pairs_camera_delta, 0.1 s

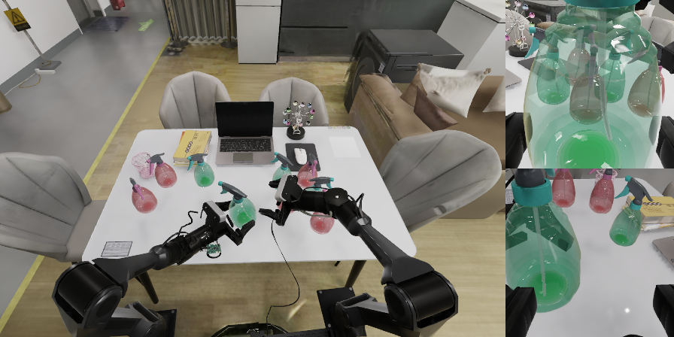R 50 93 738, -80 1 60, 35 -81 47, 81. L -38 148 766, 75 -36 55, 65 55 -53, 84. Camera 864, 0 -66 -75

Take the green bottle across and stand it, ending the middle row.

R: position x=-17 y=+13 z=-29 rotation rx=-3.8 ry=-8.6 rz=-2.9 grip=-1 | L: position x=+5 y=+4 z=+0 rotation rx=-1.2 ry=-0.2 rz=+0.9 grip=-18
